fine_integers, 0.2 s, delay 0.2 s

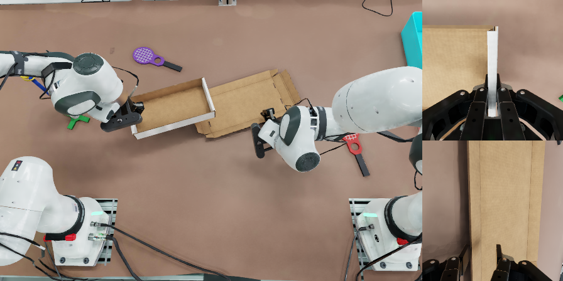R 370 -138 31, 67 21 -71, 68 21 70, 39. L 339 352 107, 0 0 -100, -30 95 0, 9. Camera -65 22 1036, 33 4 -94, 1 -100 -4
36984,-13791,3115,15147,20493,8449,3941,33946,35210,10731,4763,-31051,70,950

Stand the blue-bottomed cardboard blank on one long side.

37168,-13651,2681,15156,20481,8439,3987,33952,35213,10731,4751,-31051,67,0
